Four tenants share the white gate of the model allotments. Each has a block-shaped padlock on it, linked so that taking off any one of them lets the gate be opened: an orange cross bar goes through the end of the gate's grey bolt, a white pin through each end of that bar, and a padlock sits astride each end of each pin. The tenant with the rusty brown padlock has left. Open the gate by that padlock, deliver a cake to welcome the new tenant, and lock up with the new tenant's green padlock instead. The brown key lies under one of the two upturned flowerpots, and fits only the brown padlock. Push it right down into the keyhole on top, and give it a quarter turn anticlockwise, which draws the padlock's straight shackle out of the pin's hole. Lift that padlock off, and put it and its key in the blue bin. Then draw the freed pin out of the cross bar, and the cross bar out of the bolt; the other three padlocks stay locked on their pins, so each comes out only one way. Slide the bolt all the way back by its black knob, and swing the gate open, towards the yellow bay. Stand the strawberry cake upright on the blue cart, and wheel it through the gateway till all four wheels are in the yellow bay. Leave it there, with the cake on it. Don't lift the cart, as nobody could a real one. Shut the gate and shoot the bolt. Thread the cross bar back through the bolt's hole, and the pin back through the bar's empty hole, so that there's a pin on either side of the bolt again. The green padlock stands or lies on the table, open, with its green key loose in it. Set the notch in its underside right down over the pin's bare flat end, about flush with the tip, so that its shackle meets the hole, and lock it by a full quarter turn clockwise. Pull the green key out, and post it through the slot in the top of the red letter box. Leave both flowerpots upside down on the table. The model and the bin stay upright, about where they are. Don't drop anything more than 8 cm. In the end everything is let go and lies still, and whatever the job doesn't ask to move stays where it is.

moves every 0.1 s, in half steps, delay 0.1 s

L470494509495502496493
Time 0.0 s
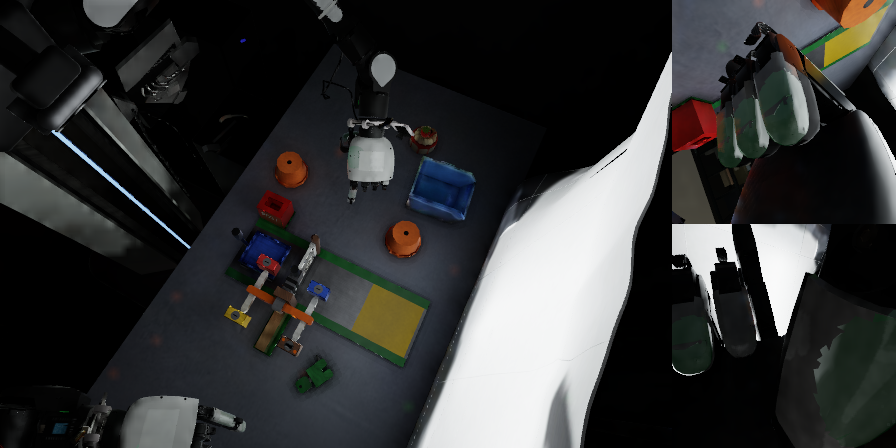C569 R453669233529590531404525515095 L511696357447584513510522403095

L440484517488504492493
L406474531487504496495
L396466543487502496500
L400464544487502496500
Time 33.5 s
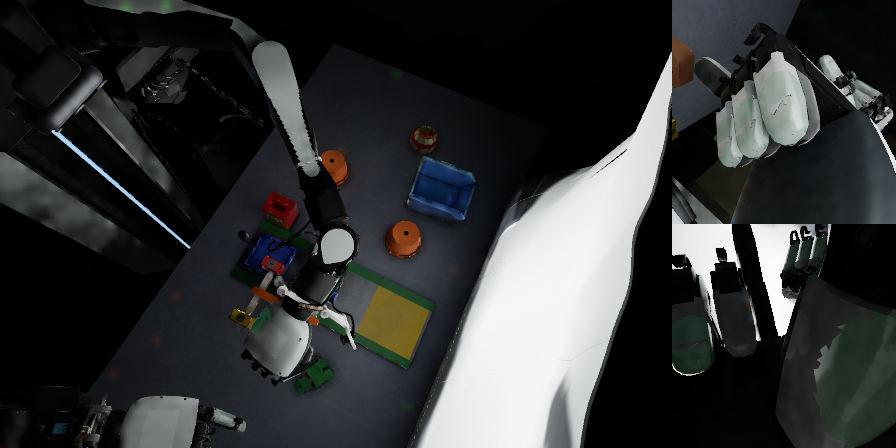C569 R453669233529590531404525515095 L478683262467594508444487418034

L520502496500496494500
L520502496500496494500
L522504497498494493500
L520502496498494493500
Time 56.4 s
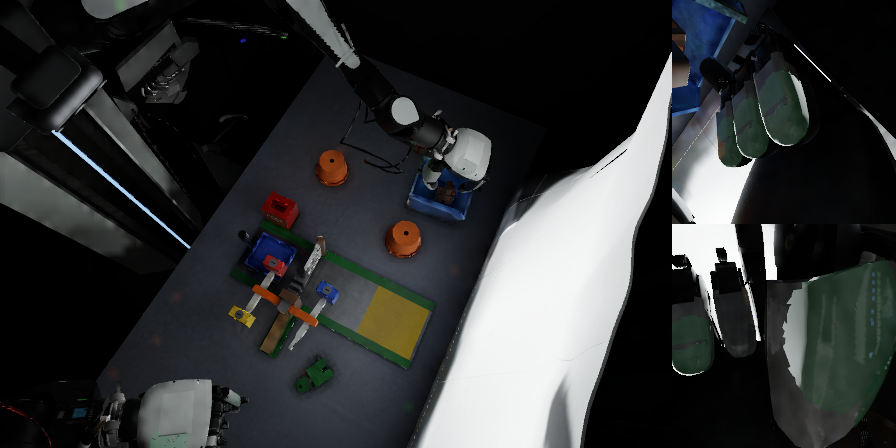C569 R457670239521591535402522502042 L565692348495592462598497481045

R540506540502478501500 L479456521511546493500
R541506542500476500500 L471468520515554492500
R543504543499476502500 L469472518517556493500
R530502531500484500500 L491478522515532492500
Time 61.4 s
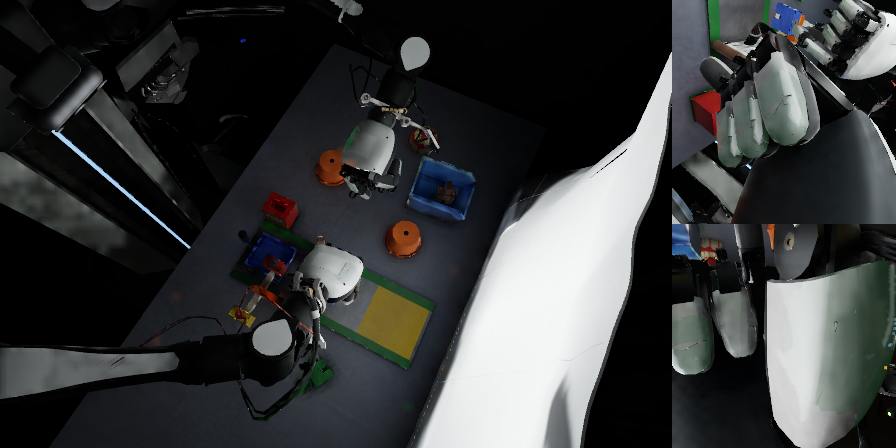C569 R497681287466592520442497419042 L522675340492600502446497416045

L519502506502494494500
L519504506502494492500
L518504504502496492500
L517502505502496494500
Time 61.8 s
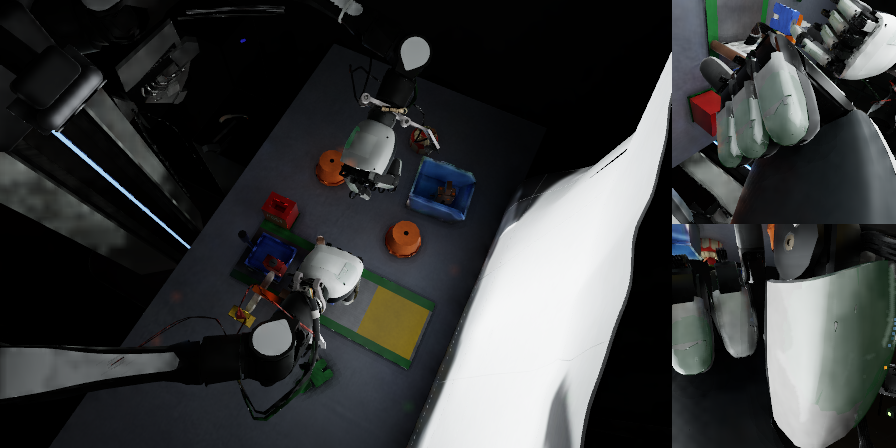C569 R497681287466592520442497419042 L522675340492600501446497416045

L517502505500496494500
L519504506500496494500
L519504506502496492500
L519504506502496492500
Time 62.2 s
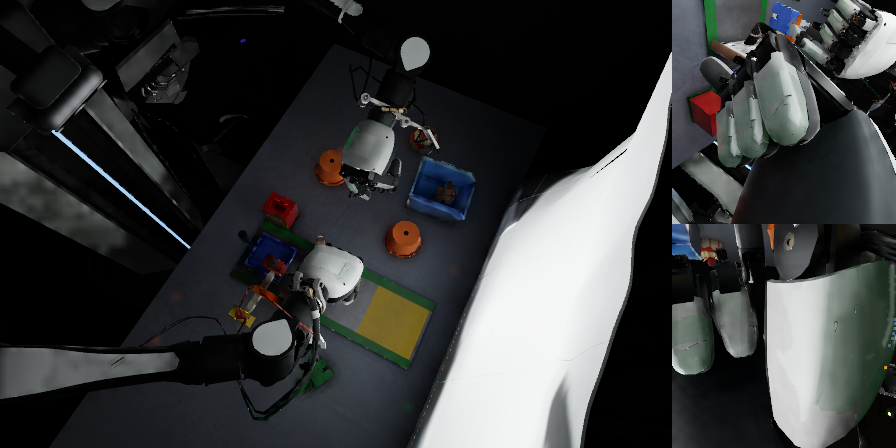C569 R497681287466592520442497419041 L522675340492600501446496416045

L517502505502496492500
L517502505502494494500
L518502504502496494500
L520504504502496494500
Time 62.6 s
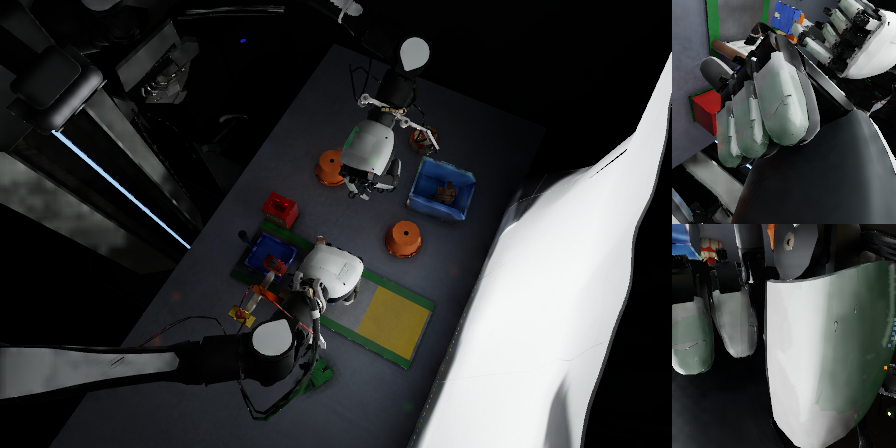C569 R497681287466592520442497419041 L522675340492600502445497416045

L518502504500496494500
L520502504501494492500
L518502504502494492500
L517504505502496494500
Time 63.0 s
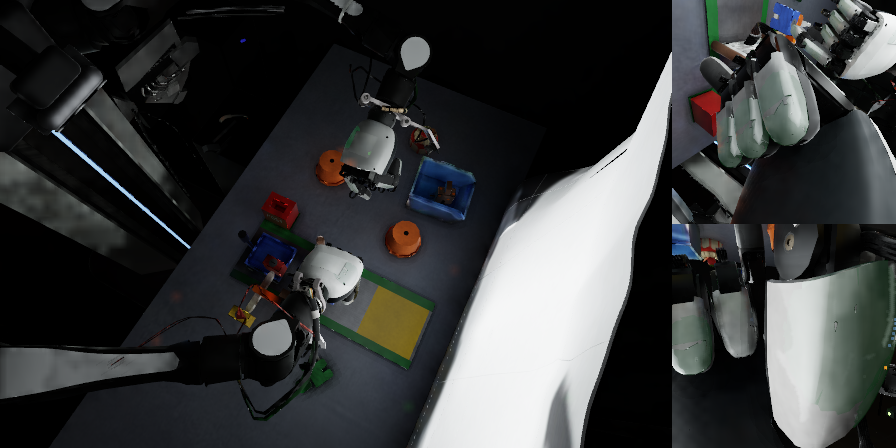C569 R497681287466592520442497419041 L522675340492600501446497416045

L517504505502496494500
L517502505502496494500
L519502506502496492500
L519502506502496492500
L520502504500496494500
L518502504500496494500
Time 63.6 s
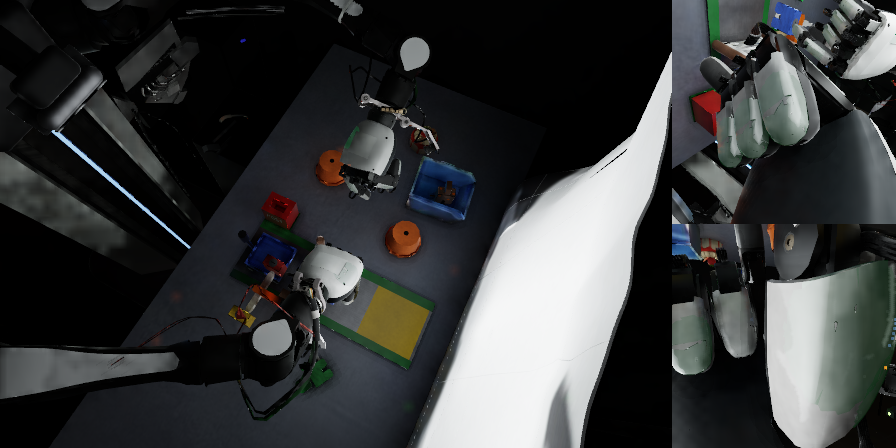C569 R497681287466592520442497419041 L522675340492600502446497416045

L520504504502494494500
L519504506502494492500
L517504505502496492500
L517502505502496494500
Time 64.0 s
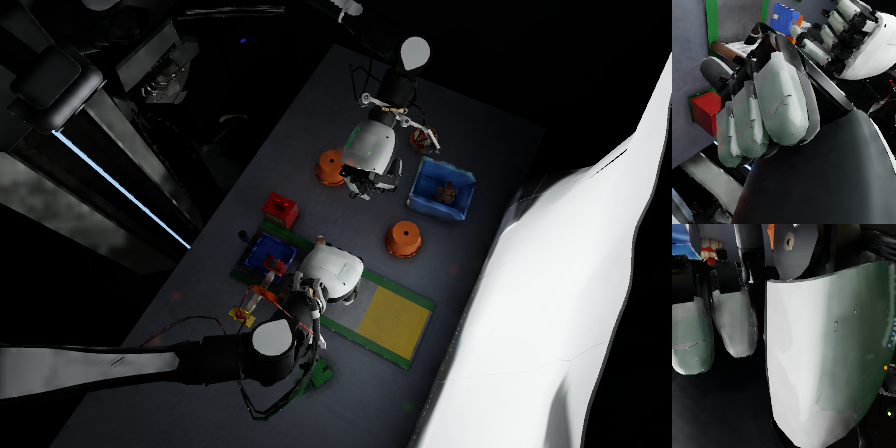C569 R497681287466592521442497419041 L522675340492600501446497416045

R500516500 L517502505502496494500
R500534500497500501500 L517504505502496494500
R496546499 L519504506502496492500
R497546501 L519502506501496492500
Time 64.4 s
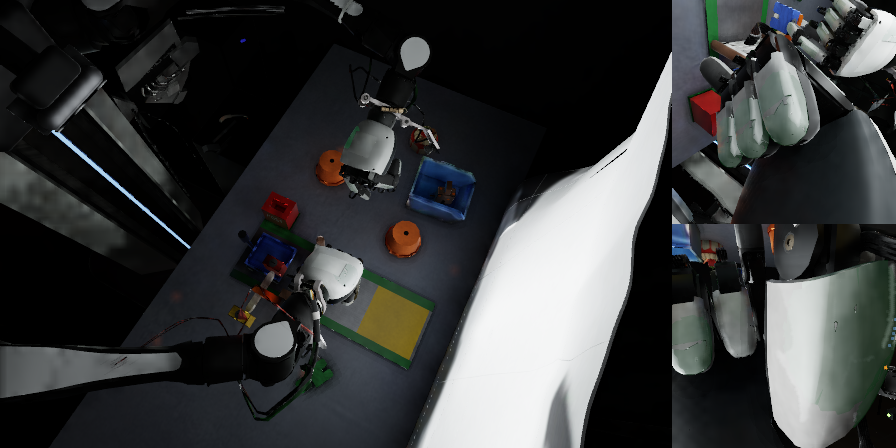C569 R498684287466592520442497419041 L522675340492600501446497416045

R499528502 L519502506501496492500
R498514499 L519504506502494494500
R499506497 L518504504502494494500
L518504504502496494500
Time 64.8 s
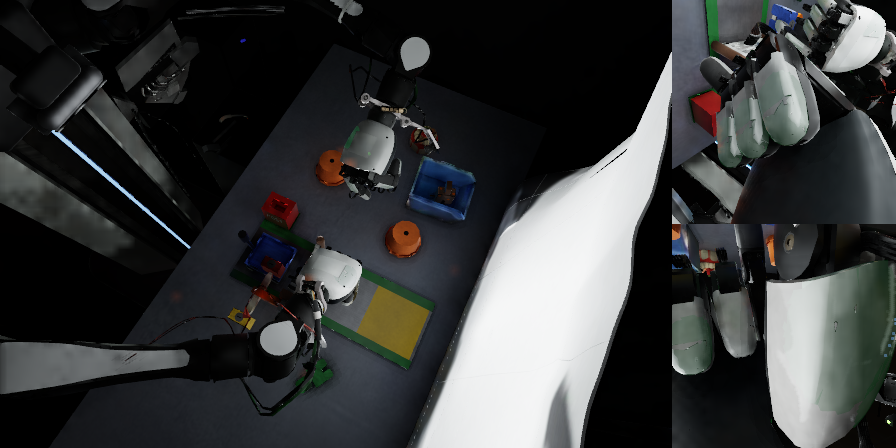C569 R497688288466592520442496418041 L522675340492600501446497416045

L517504505502496494500
L517504505502496494500
L519502506502496492500
L519502506502496492500
L517504505502496494500
L517502505502494494500
L517502505502494494500
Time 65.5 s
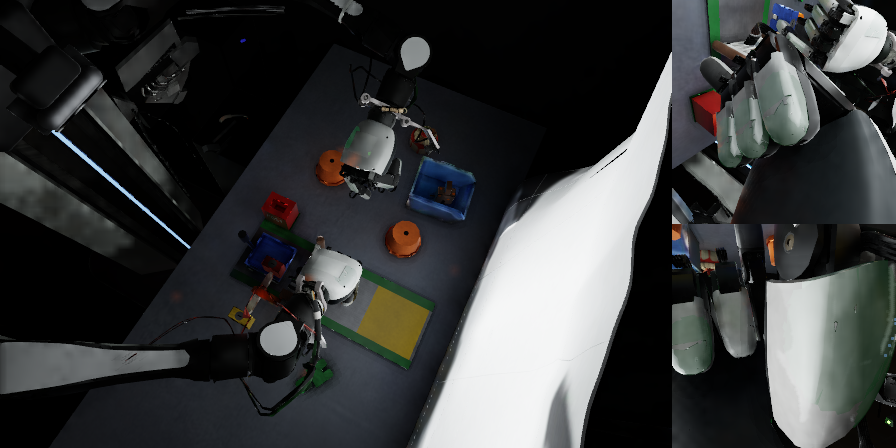C569 R497688288466592520442496419041 L522675340492600502446497416045

L519502506501496492500
L518504504501496492500
L518502504502496494500
R500500500500500500461 L518502504502496494500
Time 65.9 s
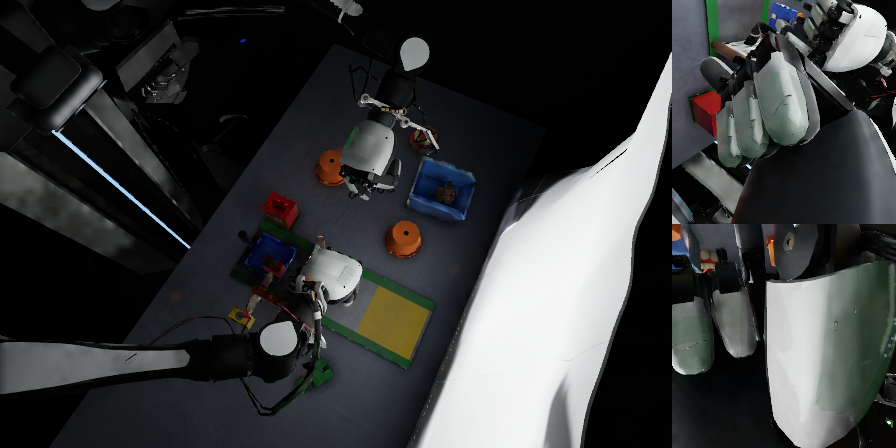C569 R497688288466592520442496419041 L522675340492600501445497416045

R500500500500500500461 L518504504502496494500
R500500500500500500477 L519504506500496494500
R499500502500500500484 L519502506501496492500
R499500502500500500484 L519502506502494492500
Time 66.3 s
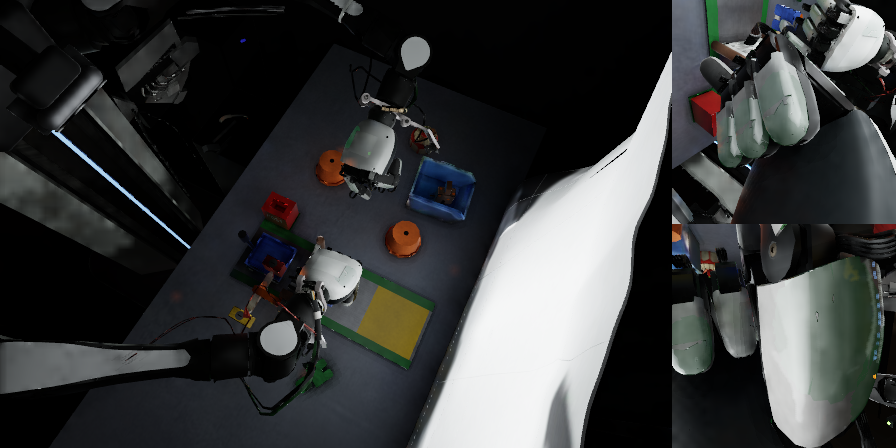C569 R497689288466592520442496419021 L522675340492600501446496416045

R499498502500500500484 L519502506502494494500
R495496503503490499490 L517504505502496494500
R491494503504482499490 L518504504502496494500
R488492505506478500490 L520502504502496492500
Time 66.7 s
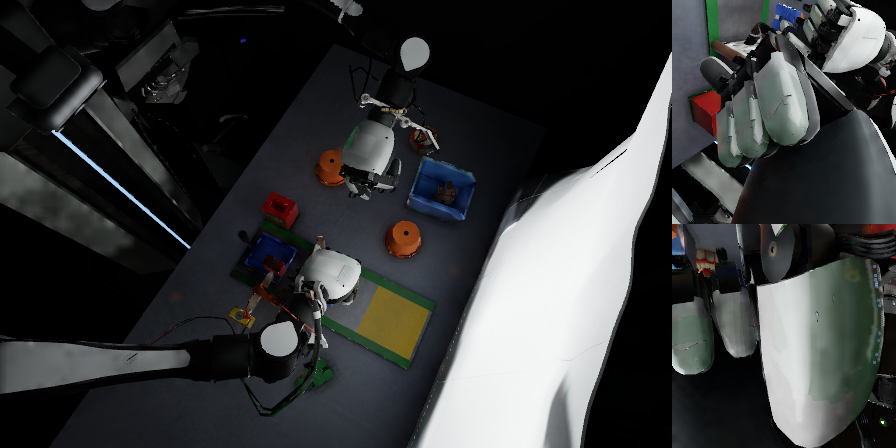C569 R497688288466592519446497416021 L522675340492600501446497416045

R489492503506478500490 L519502506502496492500
R494494505504488501490 L517502505500496494500
R498496506 L518502504500494494500
R506496514 L518502504502494494500
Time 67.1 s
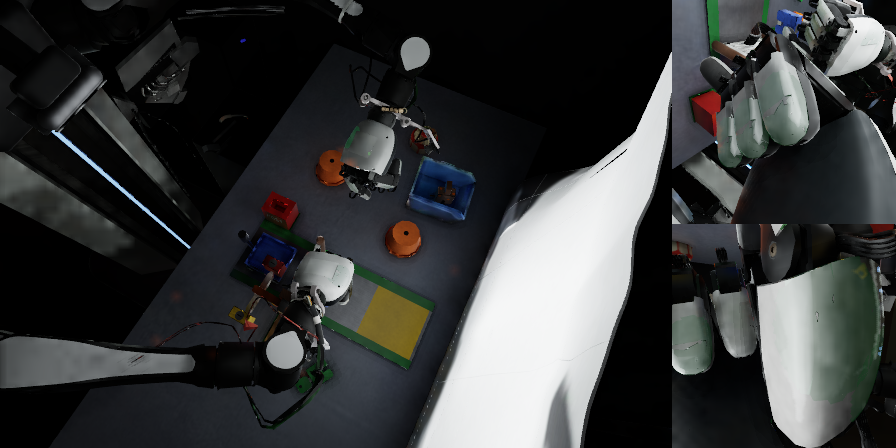C569 R495688287464592517455498411021 L522675340492600501446497416045

R509496524 L517504505502496492500
R515496538 L519504506502496492500
R519494546 L517504505502496494500
R514494534 L517502505502496494500
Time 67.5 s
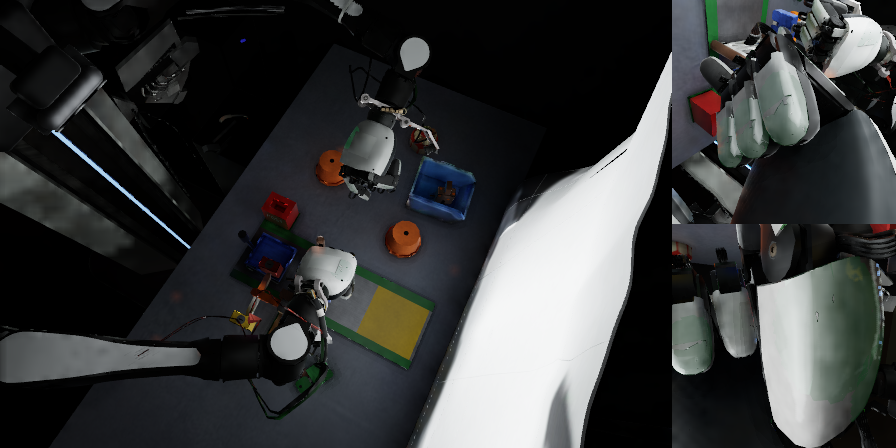C569 R496688290463592516455498411021 L522675339492600501446497416045

R506494521 L519502506502496494500
R501496509 L519502506502496492500
R503496505 L520504504501496492500
R501496504 L520502504500494494500
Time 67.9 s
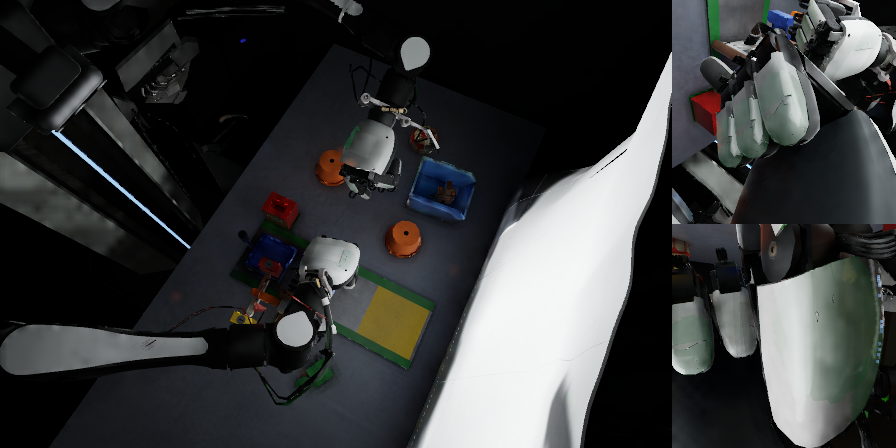C569 R498688293463592516456498410021 L522675340492600502445497416045

R501496504 L517502505502494494500
R501496504 L517504505502496492500
R501496504 L517504505502496492500
R501496504 L517504505502496494500
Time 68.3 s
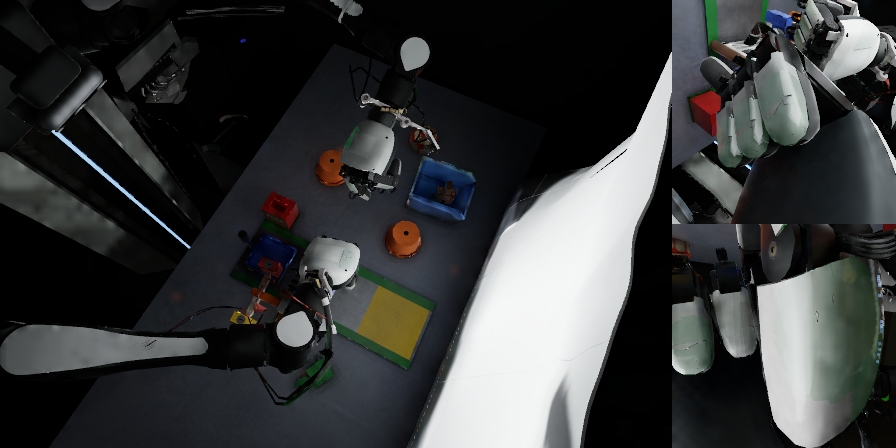C569 R498688293463592516456498410021 L522675339492600501446497416045

R501496504 L518502504502496494500
R501496504 L520502504502496494500
R501496504 L519502506501496492500
R501496503 L519504506501494492500
R501496503 L519504506502494494500
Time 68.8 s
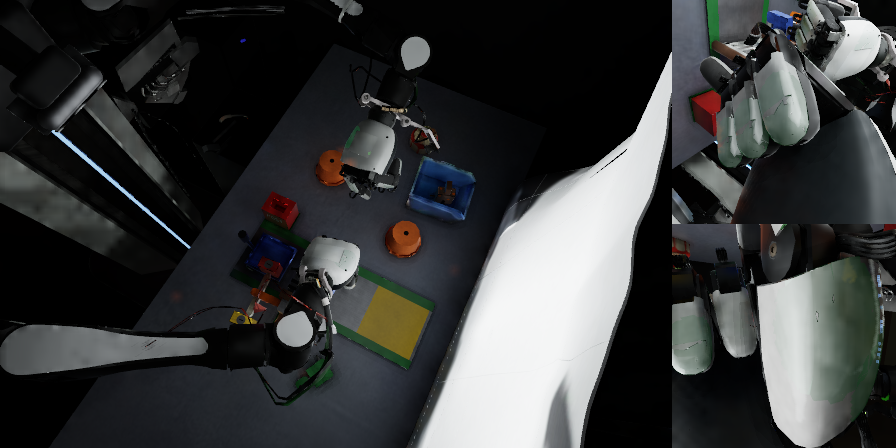C569 R498688293463592516456498410021 L522675340492600501446497416045

L517504505502496494500
L517504505502496494500
L519502506502496492500
L519502506502496492500
L519502506502496494500
L518502504502496494500
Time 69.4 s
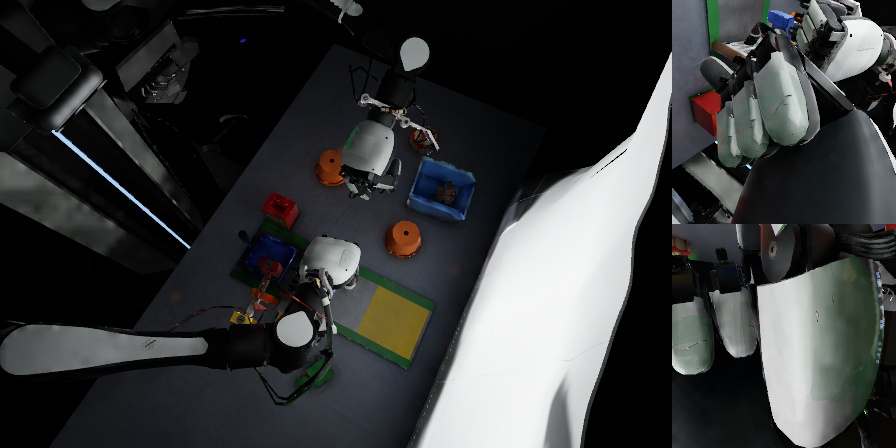C569 R498688293464592517456499410021 L522675340492600502445497416045

L520502504502494494500
L520502504501494492500
L518502504501496492500
L517502505502496494500
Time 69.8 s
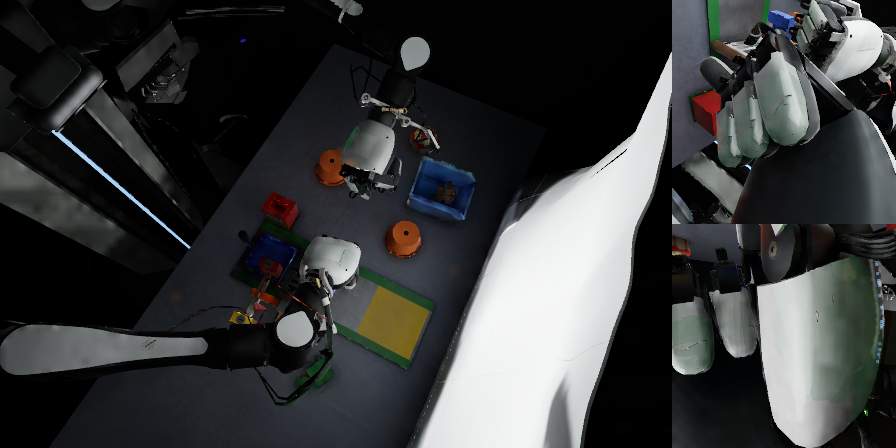C569 R498688293464592517456499410021 L522675340492600502446497416045

L517504505502496494500
L520504504500496494500
L520502504502496494500
L519502506502494492500
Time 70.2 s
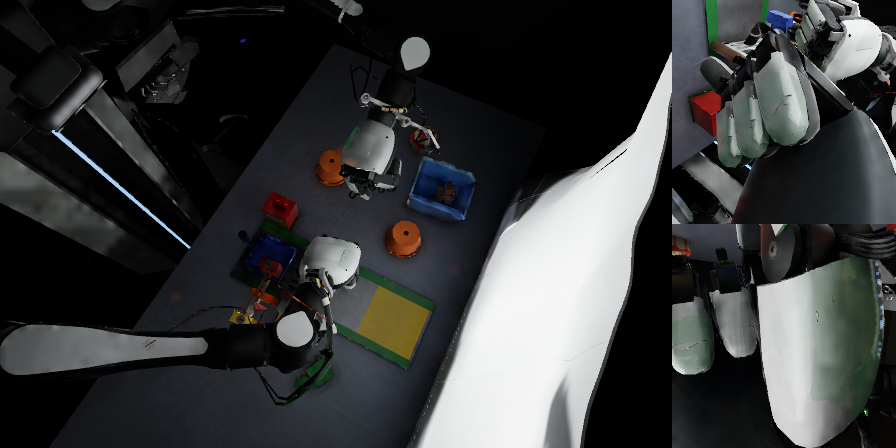C569 R498688293464592517456499410021 L522675340492600501446496416045

L518504504502496492500
L518502504500496494500
L517502505500496494500
L519502506502496492500
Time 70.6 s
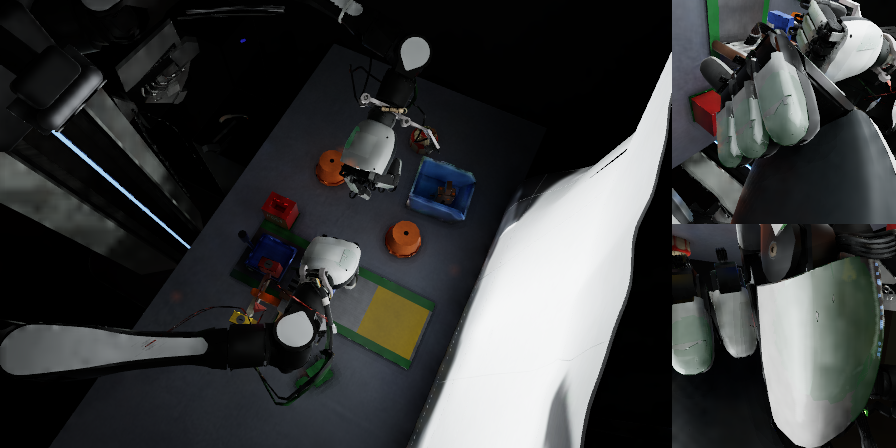C569 R498688293464592517456499410021 L522675340492600501446497416045

L519504506502496492500
L517504505502496494500
L517502505502494494500
L518502504502494494500
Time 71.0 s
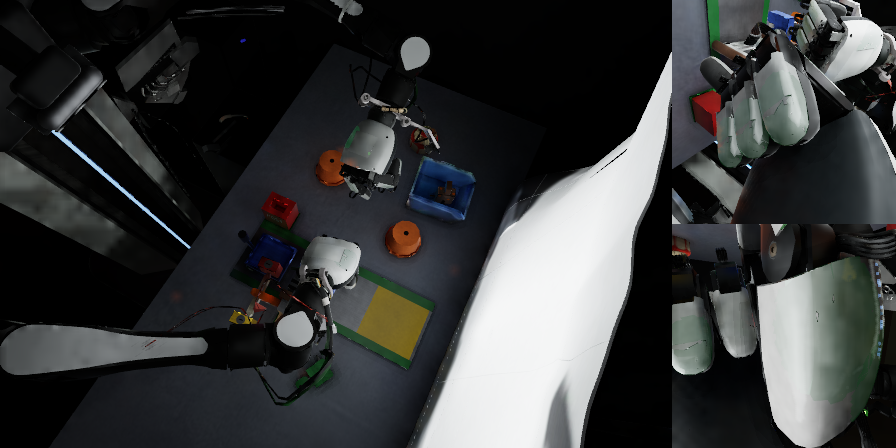C569 R498688293464592517456499410021 L522675340492600502446497416045

L519502506502496492500
L518504504501496492500
L518502504500496494500
L517502505502496494500
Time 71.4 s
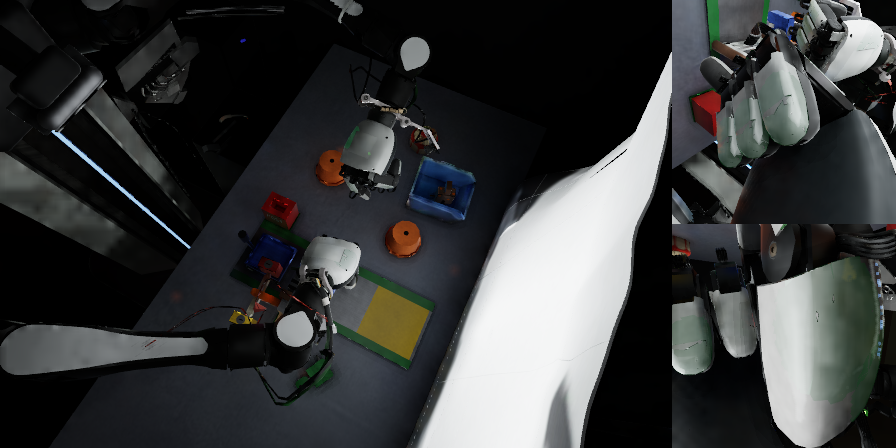C569 R498688293464592517456499410021 L522675340492600501446497416045

L519504506502496492500
L519504506502496494500
L519504506502496494500
L520502504502494492500
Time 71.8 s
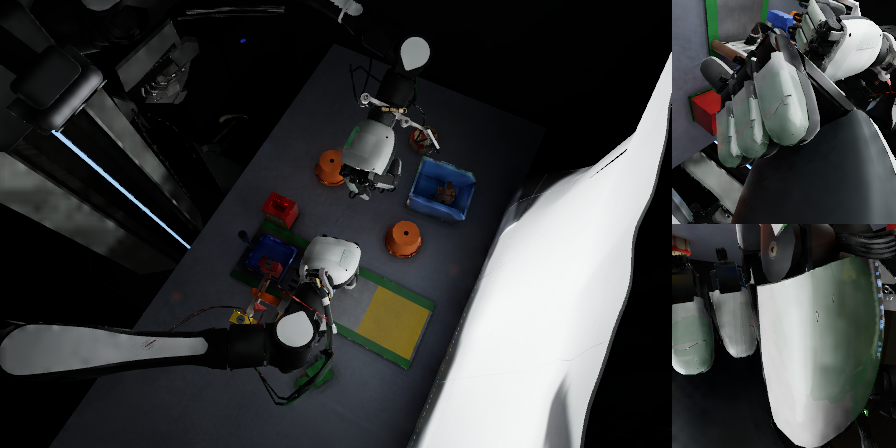C569 R498688293464592517456499410021 L522675340492600501446497416045

L518502504502494492500
R507500511 L517504505502496494500
R512500521501502498490 L518502504500496494500
R520500536 L518502504500496494500
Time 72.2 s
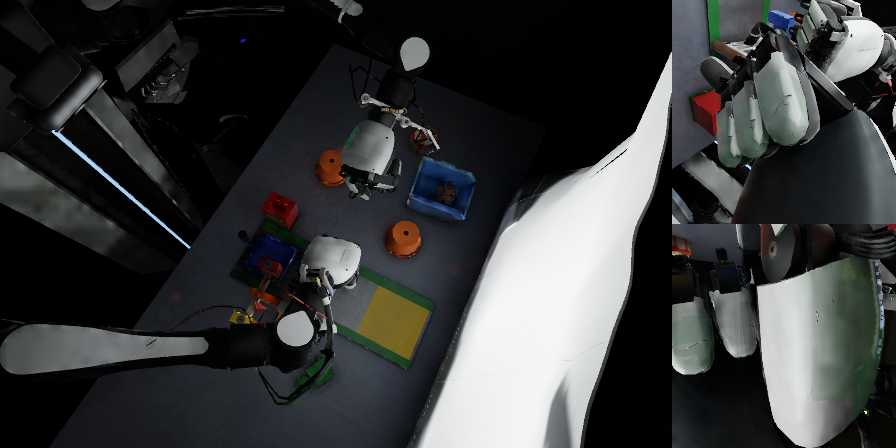C569 R498688294464592517455499411021 L522675340492600502446497416045

R523500547 L517502505502496494500
R524500556 L519504506502496492500
R524500556 L520504504502496492500
R524500552 L519504506502494494500
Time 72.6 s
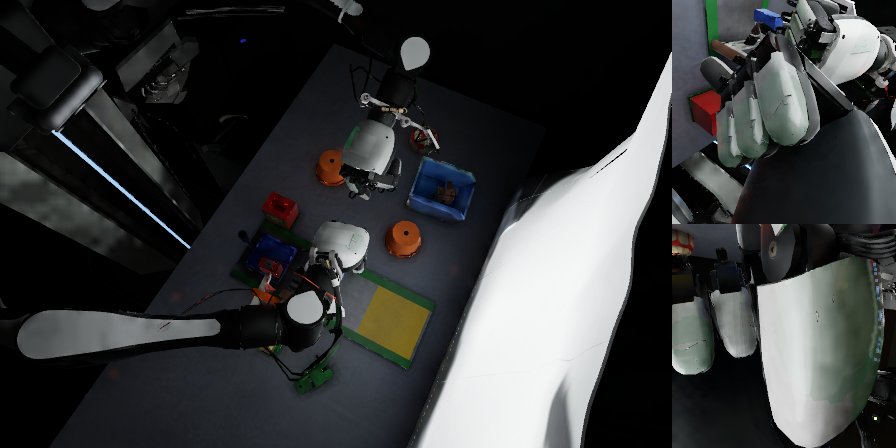C569 R502688301464592518454499411021 L522675340492600501446497416045

R522500549 L519502506500496494500
R515500532 L519502506501496492500
R508500515 L519504506502494492500
R503500503 L517504505502494494500
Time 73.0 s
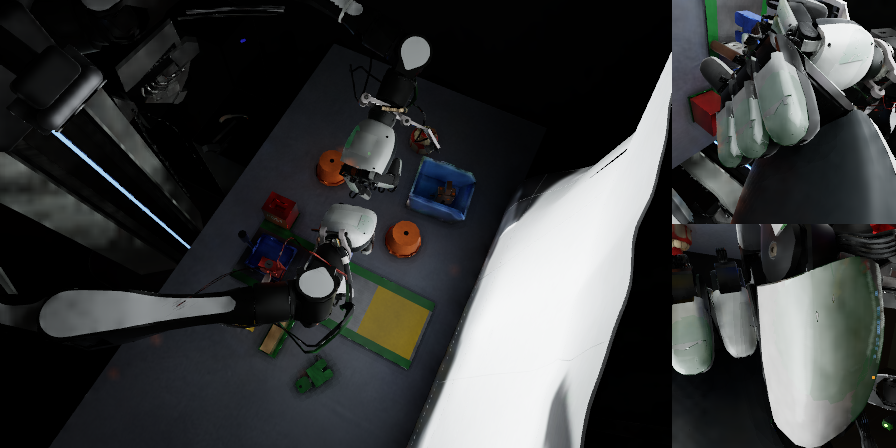C569 R506687310464592518455500411021 L522675340492600501446496416045

L517504505502496494500
L517504505502496492500
L517504505502496492500
L519502506502496494500
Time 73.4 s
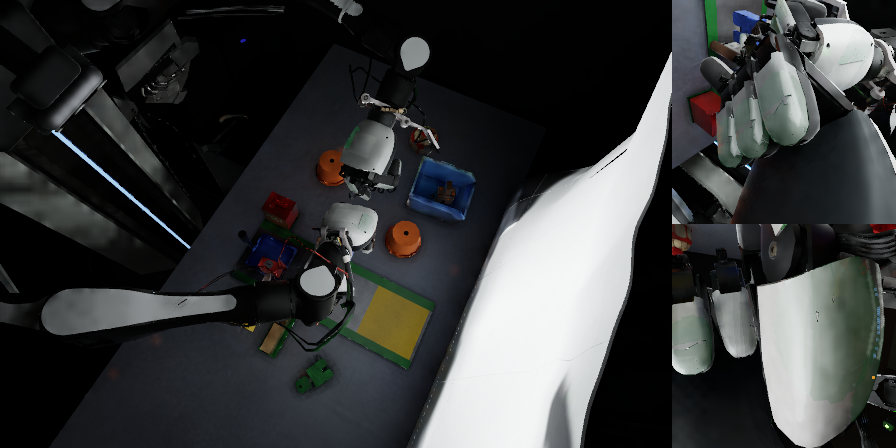C569 R506688310464592518455500411021 L522675339492600501446496416045

L519504506502496494500
L519504506502496492500
L518504504502496492500
L517502505502496494500
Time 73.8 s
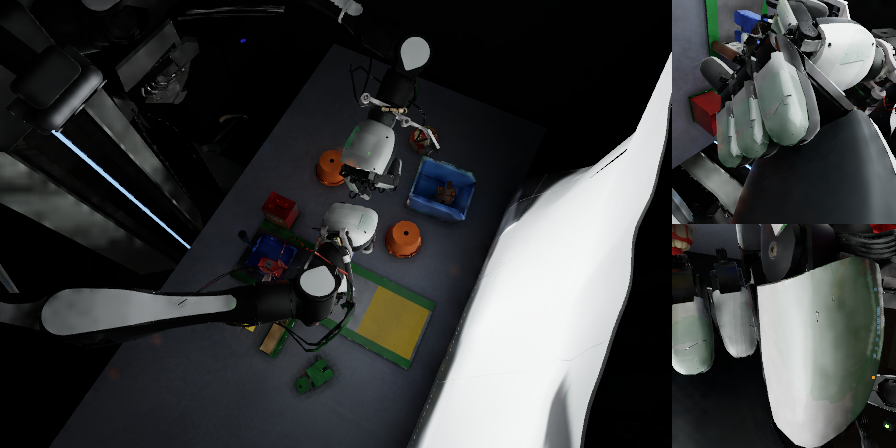C569 R506688310465592518455500411021 L522675340492600501446497416046

L517502505502496494500
L520502504502494494500
L520502504500494494500
L520502504501496492500
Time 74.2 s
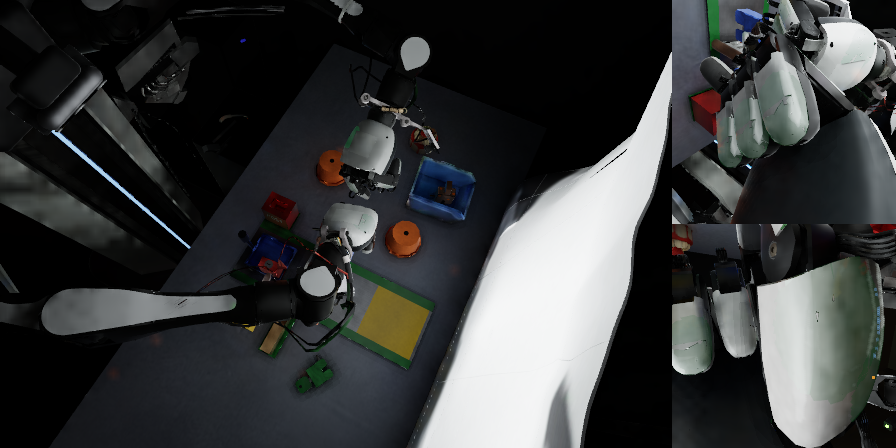C569 R506688310465592518455500411021 L522675340491600502446497416046

L519502506502496492500
L517504505502496494500
L517502505500496494500
L520502504502496492500
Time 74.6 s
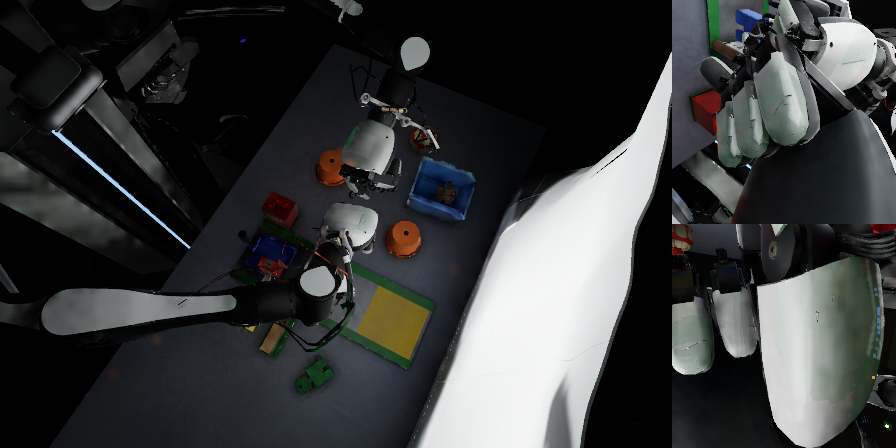C569 R506688310465592518455500411021 L522675340492600501446497416046

L519504506502494492500
L517504505502494494500
L517502505502496494500
L518502504501496492500
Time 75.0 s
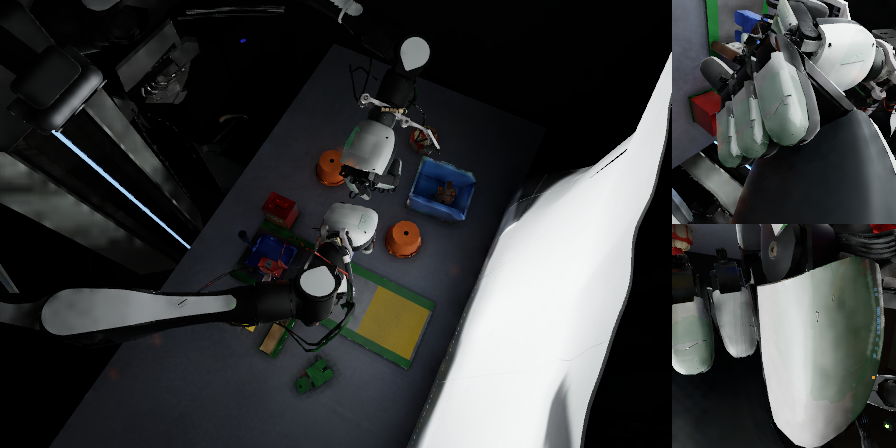C569 R506688310465592518455500411021 L522675340492600501446497416046

L518504504500496494500
R494468498 L517504505502496494500
R490438497 L517504505502496494500
R483402495503500499490 L519502506502496492500
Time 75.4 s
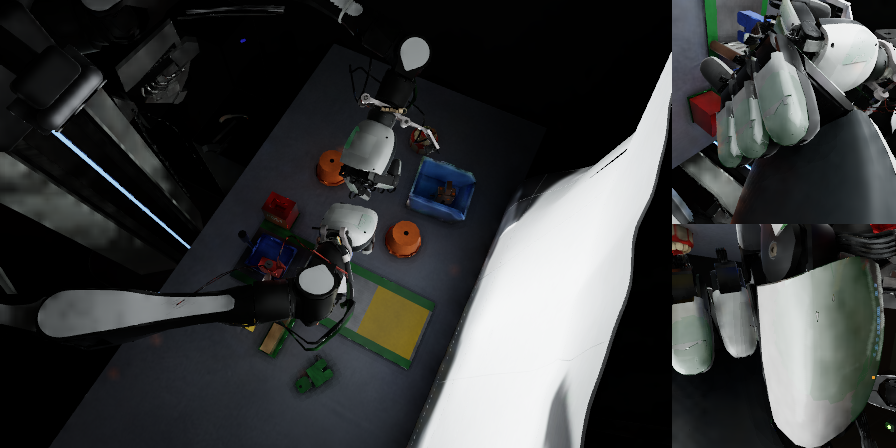C569 R505685309464592517454498411021 L522675339492600501446496416046

R475388492 L519502506502496492500
R458406487503500499490 L519504506502496494500
R443428482 L520502504502494494500
R427460473 L519502506502494492500
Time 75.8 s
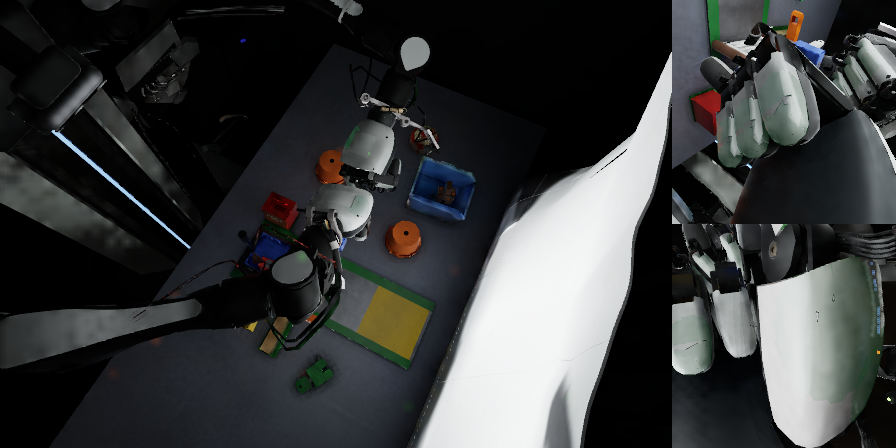C569 R500664308464591520453501412021 L522675340492600502446497416046

R420476468 L518502504501496492500
R423490471499500502490 L518502504500496494500
R431496474 L517502505502496494500
R413500470 L518502504502496494500
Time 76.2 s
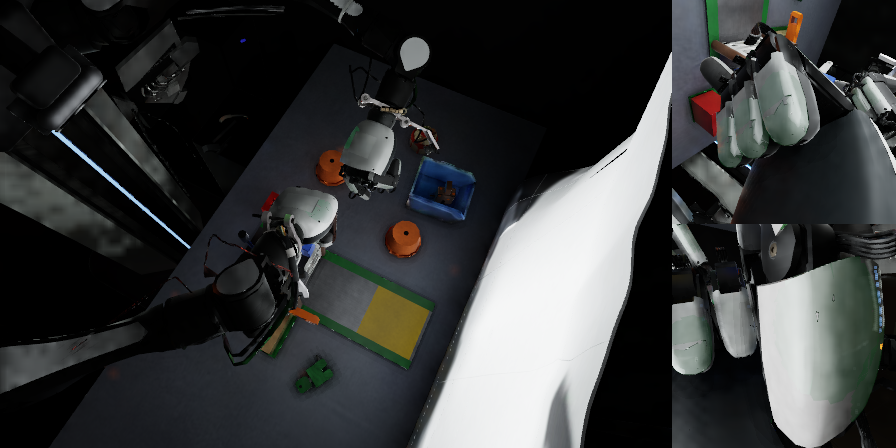C569 R486660304463591519454499411021 L522675340492600501446497416046

R389500465 L520502504502496494500
R379500459 L519504506501494492500
R381502458 L520504504501496492500
R406502466501502503490 L517502505502496494500
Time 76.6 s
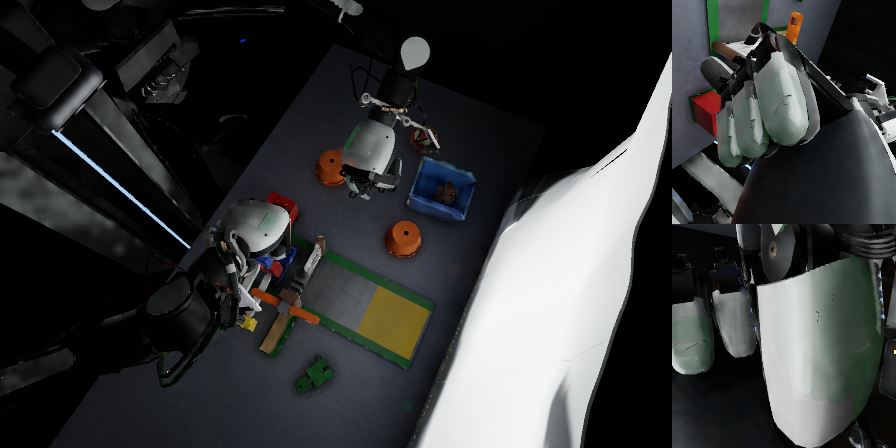C569 R467660298463591519454499411021 L522675340492600501446497416046

R427502473 L517504505502496494500
R428512475 L520502504502496494500
R419522477 L519502506502494492500
R422546475 L520502504502494492500
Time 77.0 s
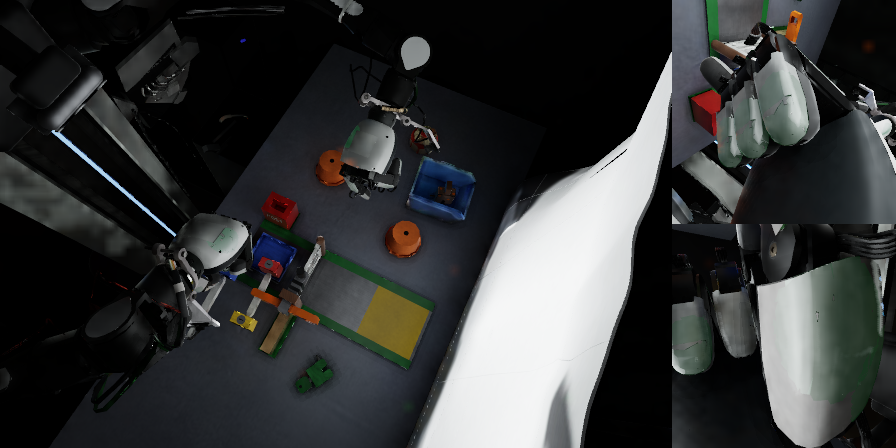C569 R455660293463591519454500411021 L522675340492600501446496416046

R434564477501504504490 L518502504500496494500
R453588483498506506490 L518502504500496494500
R468604488499506504490 L517504505502496494500
R475616492498504506490 L519504506502496492500
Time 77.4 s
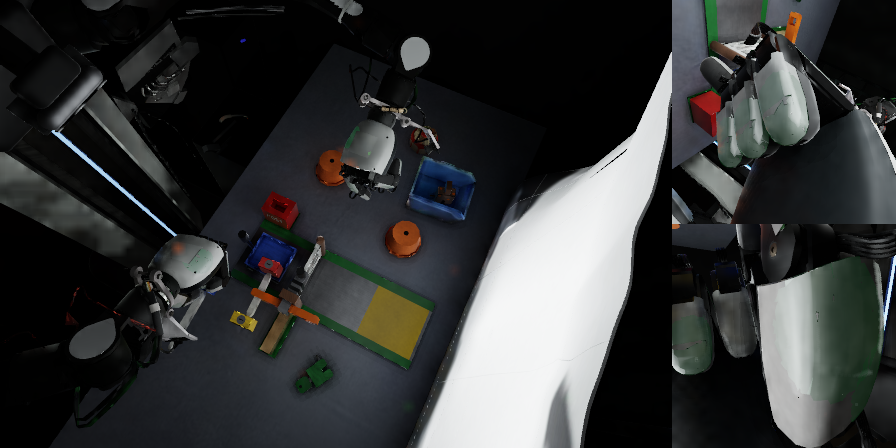C569 R442675289463591519453500411021 L522675339492600501446496416046

R478620495498502508490 L519504506502496492500
R485606495498502506490 L519504506502496494500
R488588498500502506490 L517502505502496494500
R491564501 L517502505502494492500
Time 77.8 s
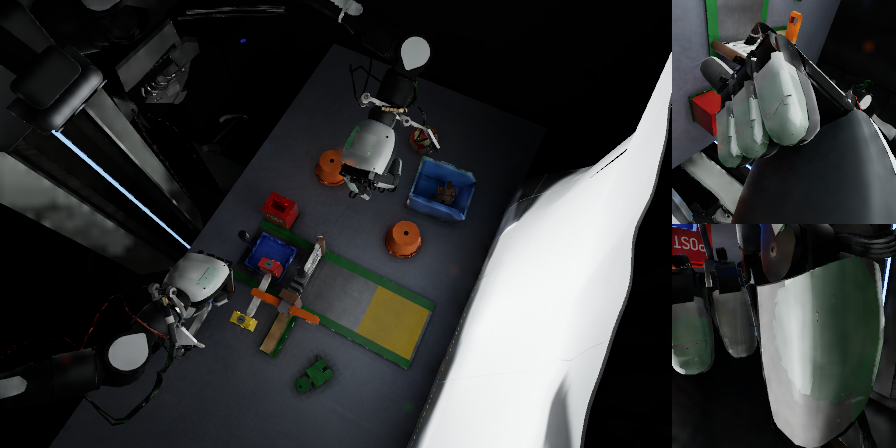C569 R439696288462591519453499412021 L522675340492600501446497416046

R495552503 L518504504502494492500
R497528503 L517504505502496494500
R497512503 L519502506500496494500
R499504504 L520502504500496494500
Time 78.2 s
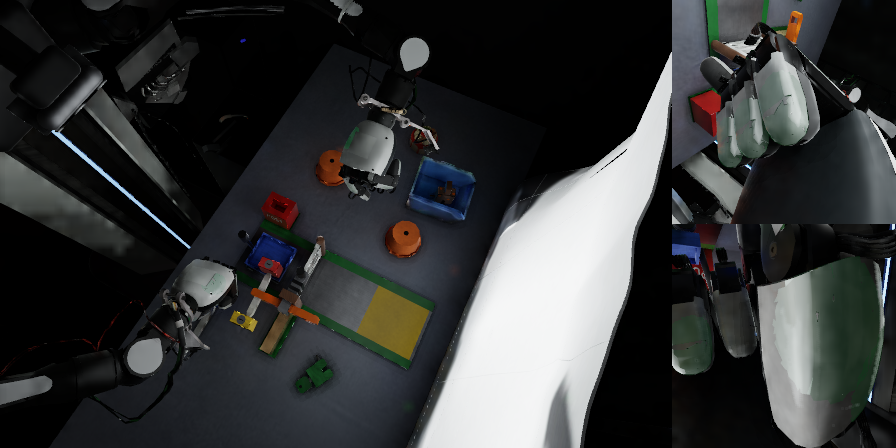C569 R438704288461590519452498412021 L522675340492600501446497416046

R499502502 L519502506502496494500
R497502503 L519504506502496492500
R497502503 L519504506502494492500
R499502504 L517504505502494494500
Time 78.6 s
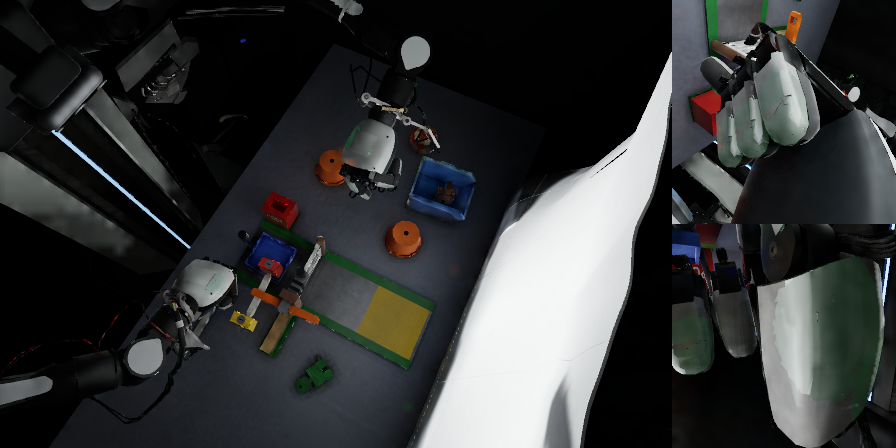C569 R439704288461590519452498412021 L522675340492600501446496416046

R497502503 L517502505502496494500
R497502503 L517504505502496492500
R497502503 L518504504502496492500
R497502503 L517504505502496494500
R499502504 L519502506502496494500
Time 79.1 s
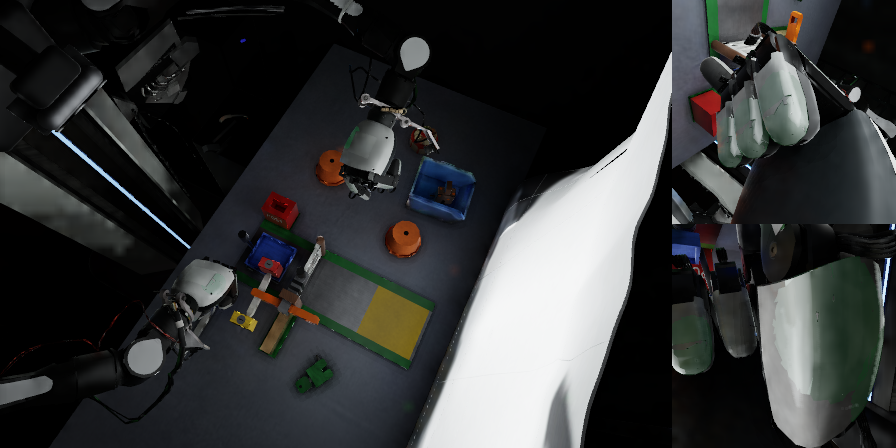C569 R439704288461590519452498412021 L522675340492600502446497416046

L520502504502496494500
L520502504501496492500
R497502503 L518502504501496492500
L517504505502494494500
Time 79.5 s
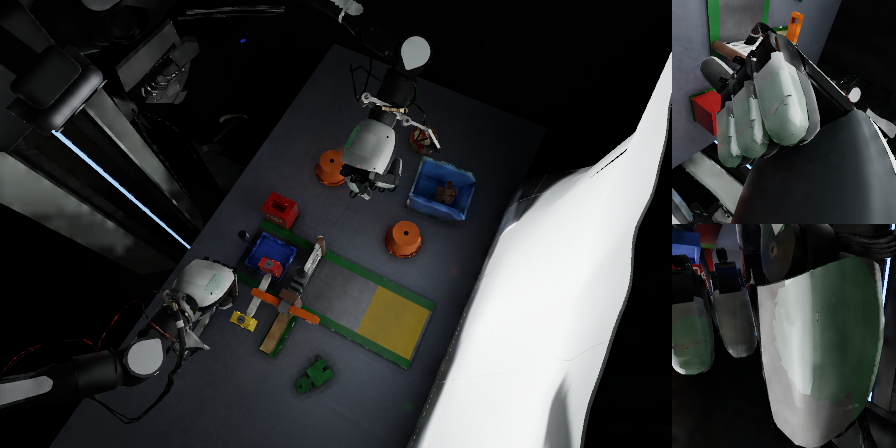C569 R439704288461590519452498412021 L522675340492600502446497416046

L517504505502496494500
L518502504502496494500
L518502504502496494500
R499502502500500500522 L519504506501494492500
R499502502500500500522 L520504504501494492500
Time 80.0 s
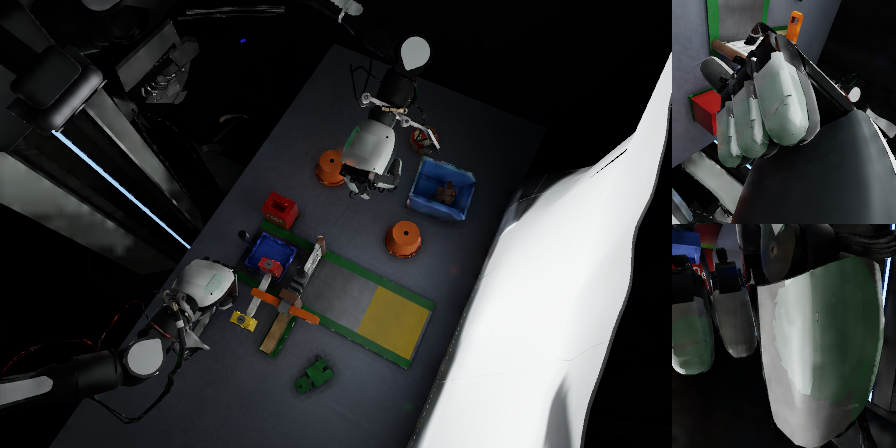C569 R439704288461590520452498412021 L522675340492600502446497416046

R498502499500500500517 L517502505502496494500
R501500498500500500510 L517502505502496494500
R501498498500500500507 L518502504502496494500
R501498498498500499506 L519504506502496492500
